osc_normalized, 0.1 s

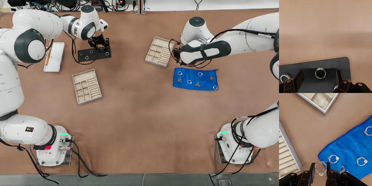R 451 -243 93, 0 0 -100, -69 -72 -1, 27. L 623 294 16, 0 0 -100, 2 -100 0, 67. Camera -113 14 1035, 35 1 -93, -1 -100 -1

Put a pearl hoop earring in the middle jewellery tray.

[0.060, 0.141, -0.004, 0.000, 0.001, 0.096, 1.00, 0.000, 0.000, 0.000, 0.000, 0.000, 0.000, -0.52]
